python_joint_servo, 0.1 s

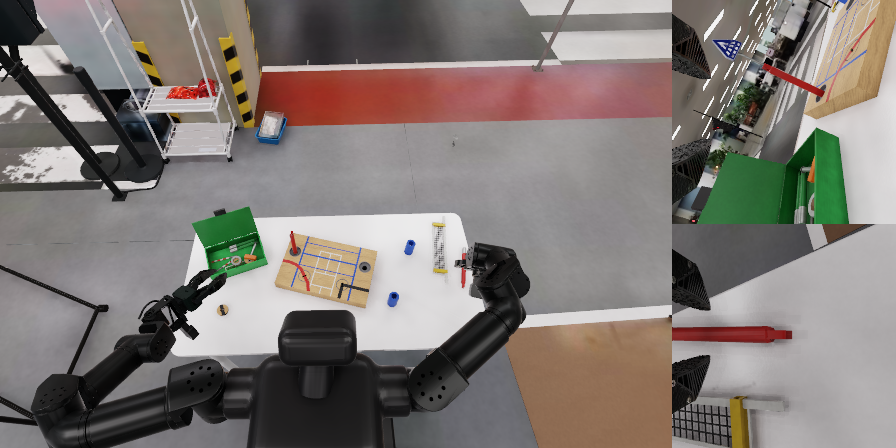R joints -99 -54 146 -56 52 -29 -1, 512 -575 36, 36 -9 -93, 23 97 -1, 44. L joints -82 106 -119 -116 -89 16 25, 423 355 226, 80 -55 -25, 43 81 -41, 57. Camera -108 -42 1327, 55 -1 -84, -2 -100 -1
right.servo_j([-1.735, -0.942, 2.549, -0.973, 0.905, -0.498, -0.018])
right.gripper.move(0.044)
left.servo_j([-1.435, 1.853, -2.078, -2.018, -1.554, 0.275, 0.431])
left.gripper.move(0.057)

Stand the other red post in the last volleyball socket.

right.servo_j([-1.655, -0.884, 2.539, -0.871, 0.876, -0.495, -0.072])
right.gripper.move(0.034)
left.gripper.move(0.058)
